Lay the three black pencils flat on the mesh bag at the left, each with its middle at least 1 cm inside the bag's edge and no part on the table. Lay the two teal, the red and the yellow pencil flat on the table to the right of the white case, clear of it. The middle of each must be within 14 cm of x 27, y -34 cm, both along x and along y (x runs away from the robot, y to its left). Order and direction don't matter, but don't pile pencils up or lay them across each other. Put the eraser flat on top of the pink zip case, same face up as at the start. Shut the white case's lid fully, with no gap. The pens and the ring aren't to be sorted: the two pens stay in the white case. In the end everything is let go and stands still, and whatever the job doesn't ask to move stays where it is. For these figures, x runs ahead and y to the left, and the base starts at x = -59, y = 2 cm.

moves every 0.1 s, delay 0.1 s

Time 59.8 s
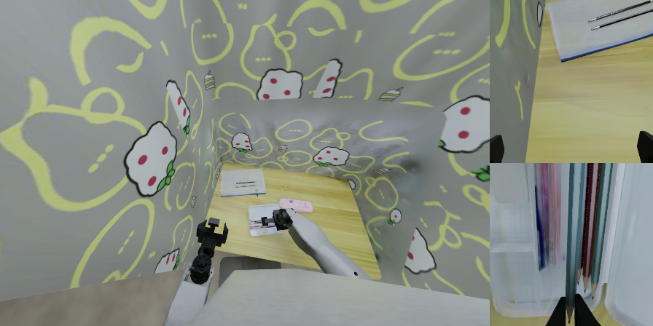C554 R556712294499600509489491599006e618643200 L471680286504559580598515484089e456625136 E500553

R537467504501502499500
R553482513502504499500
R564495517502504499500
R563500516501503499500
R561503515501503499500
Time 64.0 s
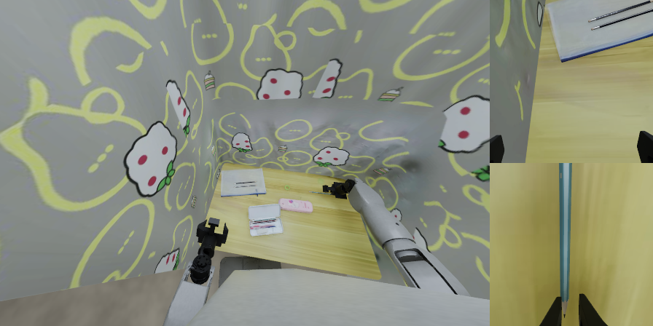C554 R657718343502598521512479597011e635631228 L471680286504559580598515484089e456625136 E500553

R484466486501499499500
R464481477502497499500
R449499467500496500500
R440511462499496501500
R443509466500496501500
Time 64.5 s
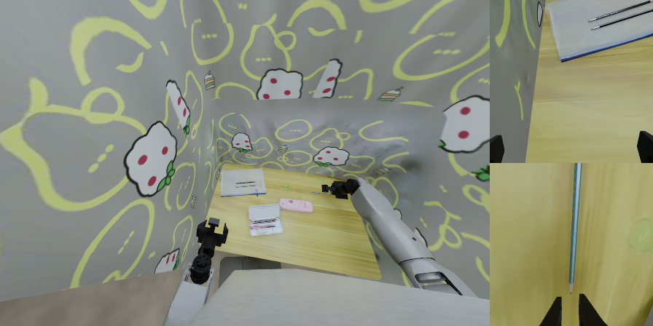C554 R641707334503597525508475596011e639630214 L471680286504559580598515484089e456625136 E500553

R446505469501496501500
R447502471501497500500
R447502471501497500500
R446503470502497500500
R446504470502497500500
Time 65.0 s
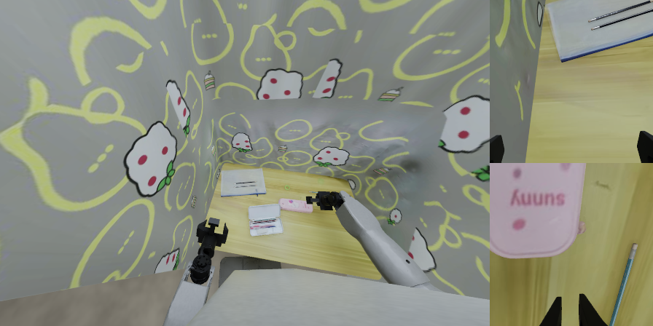C554 R615708320502596528502472596011e635634200 L471680286504559580598515484089e456625136 E500553

R446503470501496501500
R446502471501496501500
R448501473502497500500e480507477
R447501472502497500500e478508478
R444502471501498501500
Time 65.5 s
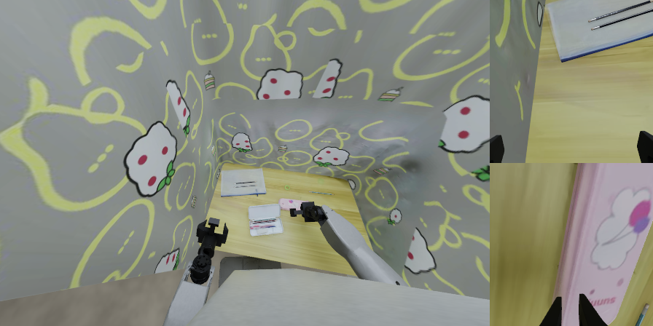C554 R589709306500595531495469595011e628636189 L471680286504559580598515484089e456625136 E500553

R444502471501497501500
R452501475502497501500
R458500478
R467501482501499500500
R471502485
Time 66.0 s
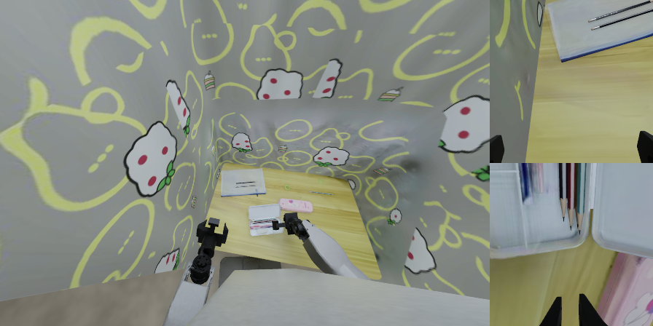C554 R565710293498594534491466594011e619639182 L471680286504559580598515484089e456625136 E500553

R479505492501499500500
R485509497
R492510502
R497511505
R499508506
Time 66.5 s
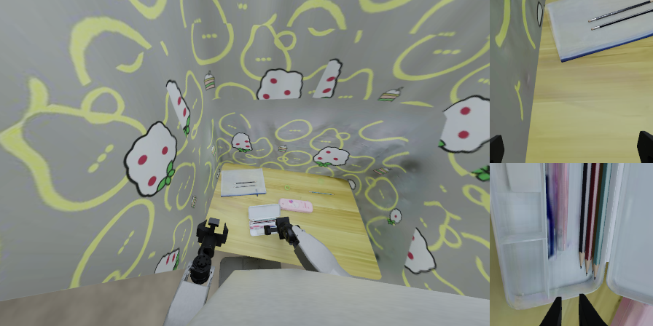C554 R557714291497594534489466593011e615641181 L471680286504559580598515484089e456625136 E500553

R500506504
R500504502
R500503502
R500502501
hold
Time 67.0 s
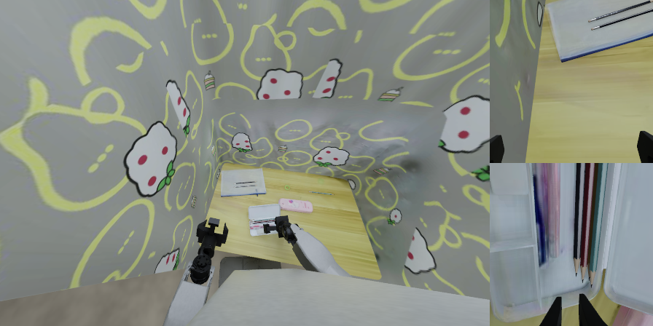C554 R557716293497594535490465593011e613642183 L471680286504559580598515484089e456625136 E500553

hold
hold
R496506505
R492511510
R493508509
R495504508
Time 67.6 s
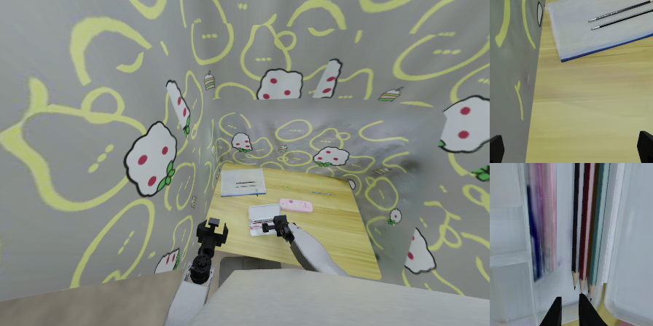C554 R555719295497594534490466593011e611643185 L471680286504559580598515484089e456625136 E500553

R496505507
R496509504
R497509503
R497505501
R499505500
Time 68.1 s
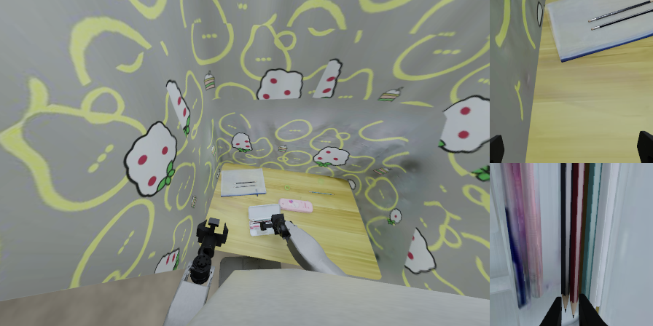C554 R553722296497594534490465593011e608644187 L471680286504559580598515484089e456625136 E500553

R500506501
R500506501
R499506499
R499506497
R499505496
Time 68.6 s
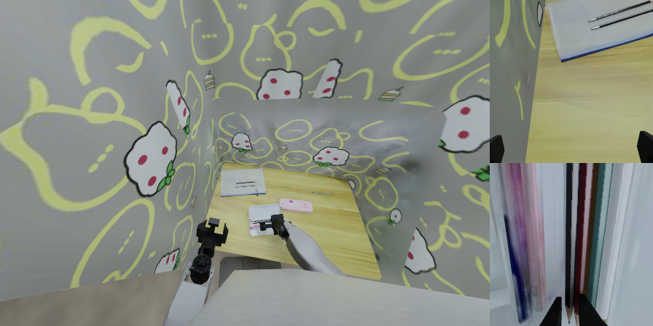C554 R553724297498594535490465593011e607645187 L471680286504559580598515484089e456625136 E500553

R499503497
R500503497
R500503497
R500503497
R500502497
R500502497
R500502497
R500502498
R500501498
R500501498
R500501498
R500502498
R500502498
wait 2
R500501498
hold
R500501499499501500495
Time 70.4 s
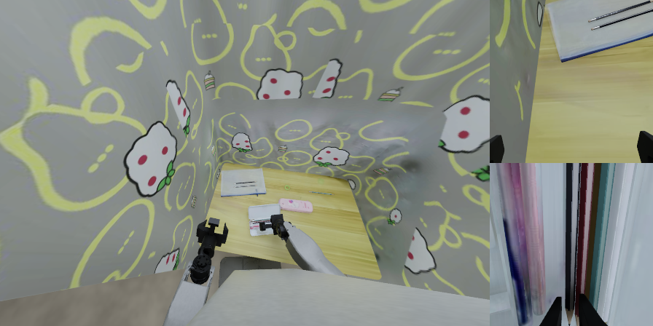C554 R553724297498593536490464593011e607645187 L471680286504559580598515484089e456625136 E500553

R500501499499501500495
R500502498499500500495
R501502497499500500495
R501501498
R500501498
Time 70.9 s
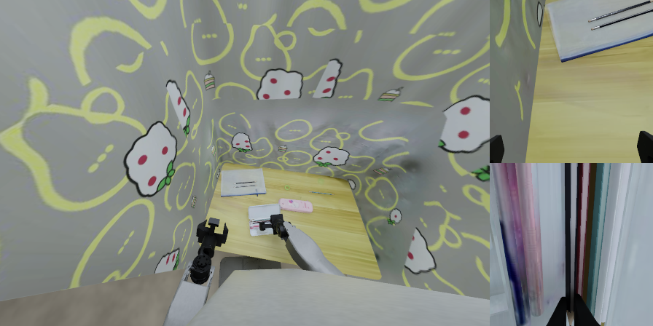C554 R553724297498593536490464593005e607645187 L471680286504559580598515484089e456625136 E500553

R500501498499500500506
R500501498
R500501498
hold
hold
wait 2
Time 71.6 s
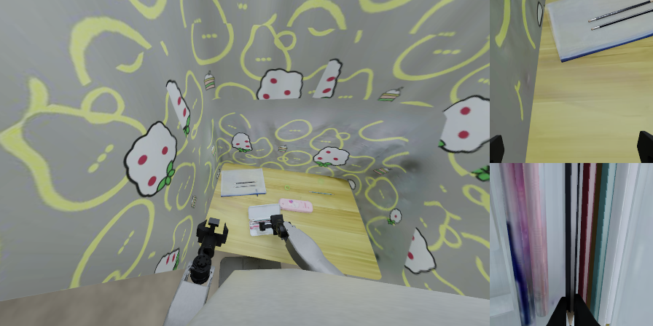C554 R553725297498594535490465593005e607645187 L471680286504559580598515484089e456625136 E500553

R501496503
R503492505
R503487504
R502481506
R501471509503500500500
R499462513504500500500
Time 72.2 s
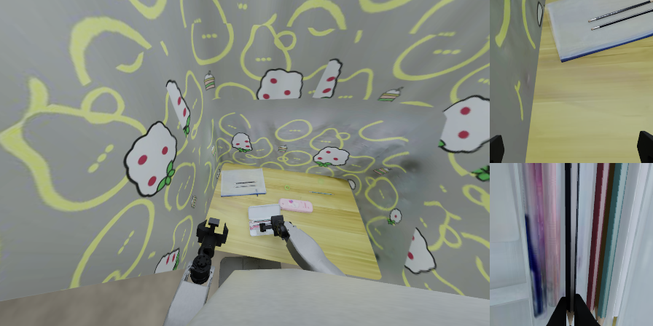C554 R553723294497595531490469595005e608645187 L471680286504559580598515484089e456625136 E500553

R495452519504500500500
R492447522503501500500
R490443529504501500500
R489443534505501500500
R486453542504501500500
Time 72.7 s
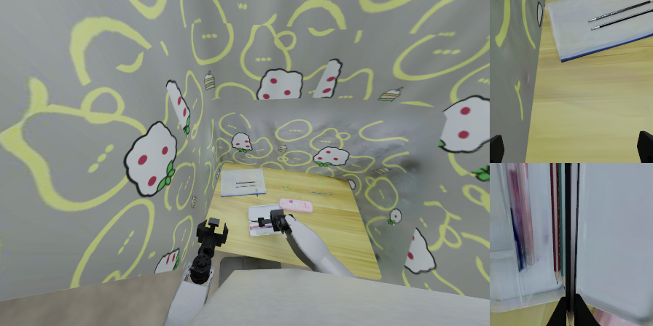C554 R549704297498596528491472596005e609645192 L471680286504559580598515484089e456625136 E500553

R483461549503501500500
R481472557503501500500
R479480560503501501500
R479491558502501501500
R479496557502501500500
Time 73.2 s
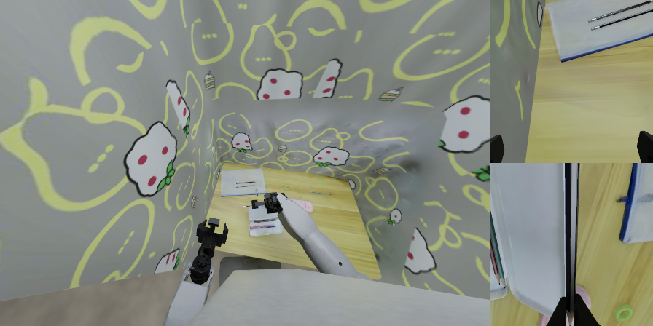C554 R540695319499597525491475597005e599649214 L471680286504559580598515484089e456625136 E500553

R479504553501501500500
R479510550
R481516547502500501500
R482520544501500501500
R482521542
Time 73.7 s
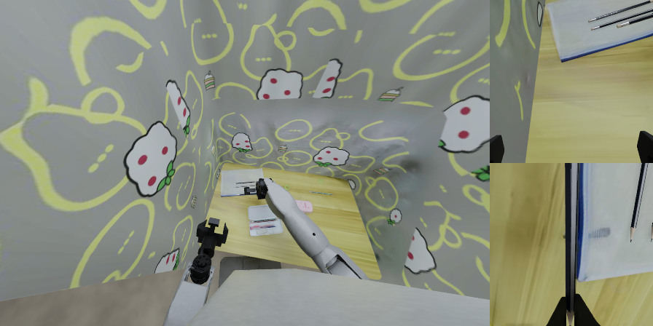C554 R530707337499598520492480598005e585649231 L471680286504559580598515484089e456625136 E500553

R482520542502501500500
R486518534
R489516527
R494512517503500501500
R498510512
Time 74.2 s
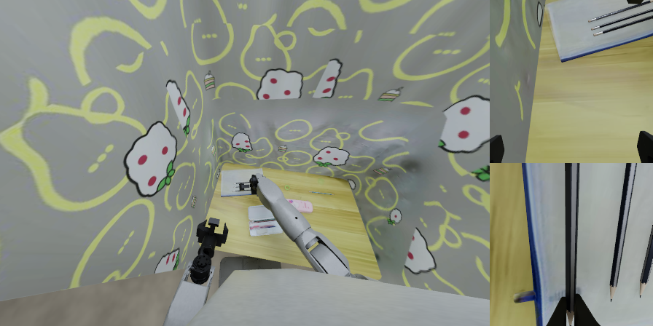C554 R524720347500598519491481598005e574647241 L471680286504559580598515484089e456625136 E500553

R500504511503501501500
R501500512503501500500
R501497513504500500500
R500497511504500500500
R501496509503500500500
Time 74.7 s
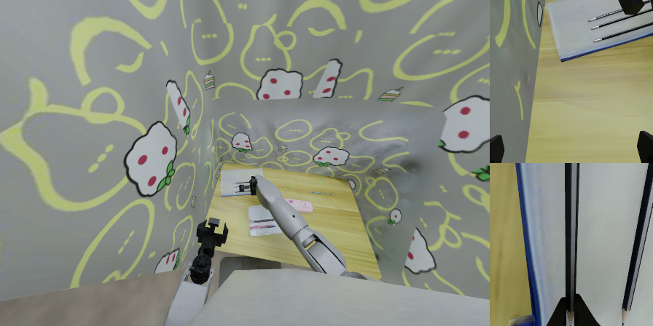C554 R524724348499598519492481598005e572646243 L471680286504559580598515484089e456625136 E500553

R502495508
R502495508503501500500
R502495509503501500500
R501495508
R501495507
R501496506
R501496504
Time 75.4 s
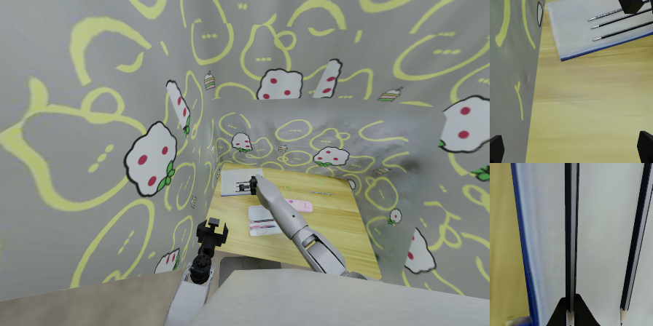C554 R524724349499598520492480598005e572646243 L471680286504559580598515484089e456625136 E500553

R500497503
R500498502
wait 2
R500499501500500500514
R500500501500500500506
R500500500
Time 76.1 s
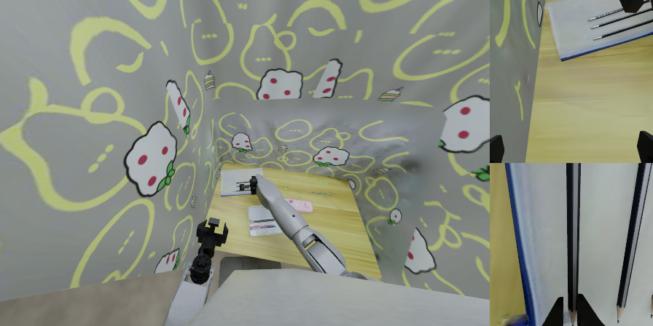C554 R524724349499598521492479598014e572646243 L471680286504559580598515484089e456625136 E500553

hold
hold
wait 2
R500491500
R500482500
R505470494
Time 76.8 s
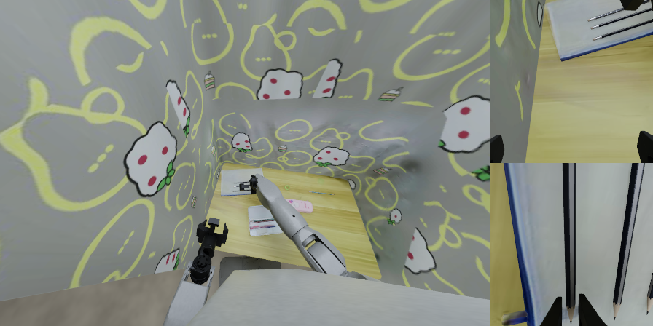C554 R524721350499598520493479598011e573646242 L471680286504559580598515484089e456625136 E500553

R512464486
R523466475501499499500
R528470468
R530474462500499499500
R529474461
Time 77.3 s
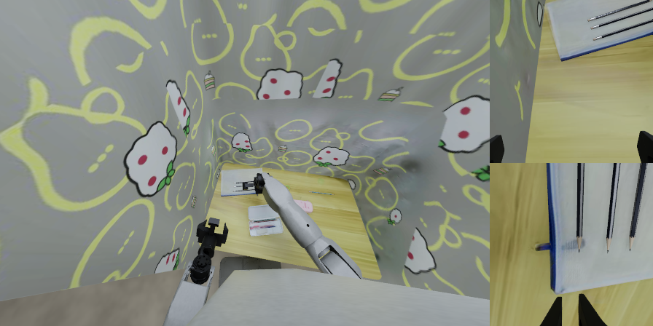C554 R532702339498598522492478597011e586648232 L471680286504559580598515484089e456625136 E500553

R524480456501500500500
R520486453
R514498445500499500500
R509504442
R512512444500499499500
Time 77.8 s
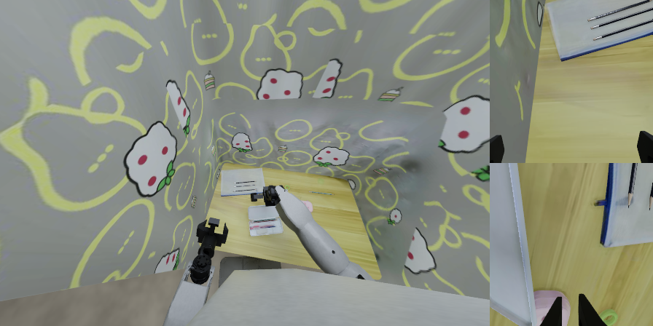C554 R541694320498597525492475597011e600649215 L471680286504559580598515484089e456625136 E500553

R515517446
R520522452
R523524457500499500500
R522522466
R520520471
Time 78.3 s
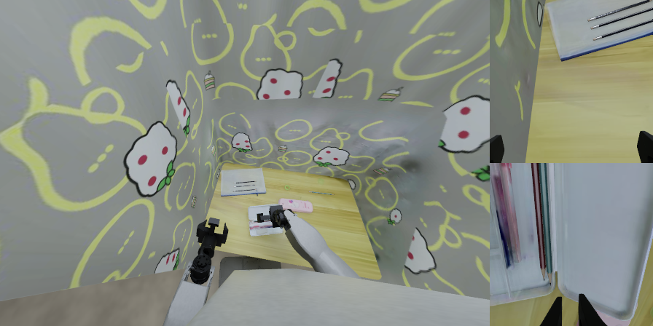C554 R549703298498596527491473596011e609645194 L471680286504559580598515484089e456625136 E500553

R510519481
R505517491
R500514498
R498512501
R496509503
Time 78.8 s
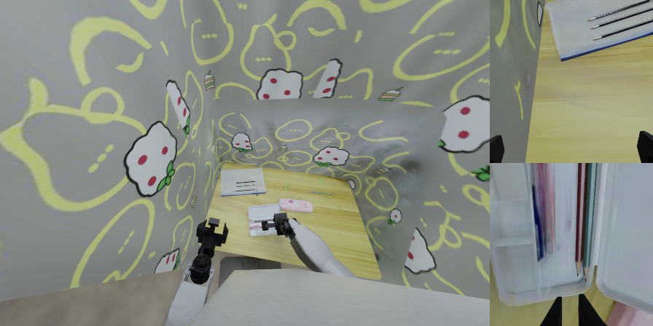C554 R554712292499597526490474596011e613643187 L471680286504559580598515484089e456625136 E500553

R496506503
R497504503
R497503502
R497502501
R497501500
